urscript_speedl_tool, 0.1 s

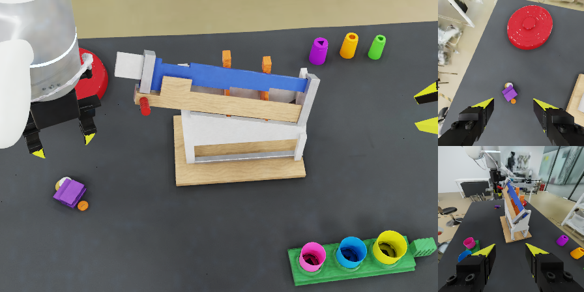R 314 616 435, -78 61 14, 18 0 98, 46. L -254 690 425, -13 99 2, 89 11 45, 66. Camera 842, 0 85 52, 100 0 0

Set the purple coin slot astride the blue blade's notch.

speedl(in_tool([0.000, 0.000, 0.000, 0.00, 0.00, 0.00]), a=5) # right
rq_move(118) # right
speedl(in_tool([0.018, -0.048, 0.144, -0.27, -0.56, -1.00]), a=5) # left
rq_move(56) # left
